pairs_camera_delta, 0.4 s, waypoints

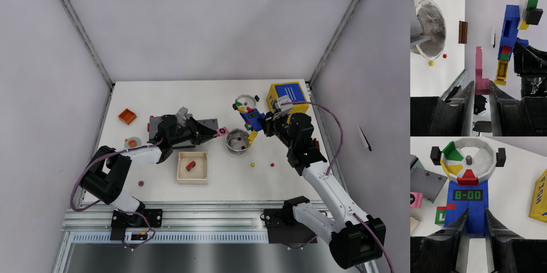R 218 -70 859, -42 -64 64, 90 -38 21, 16. L 31 -14 902, 88 -29 37, 15 -58 -80, 16. Camera 966, -2 -51 -86

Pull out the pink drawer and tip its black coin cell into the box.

R: position x=+2 y=+3 z=+4 rotation rx=-2.0 ry=+0.7 rz=+0.2 grip=-16 | L: position x=-59 y=+73 z=+4 rotation rx=-7.0 ry=-24.4 rz=+10.3 grip=-16
